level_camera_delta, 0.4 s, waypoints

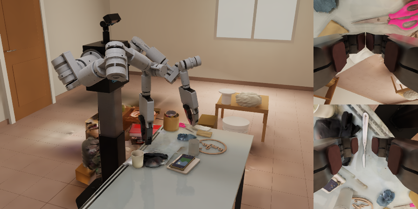R -61 815 1593, -1 100 0, -31 -1 95, 41. L 259 853 1927, 22 97 10, -44 0 90, 18. Camera 895, 0 34 94, 100 0 0

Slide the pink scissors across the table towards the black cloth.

R500500500500500500499 L501504498500500500503
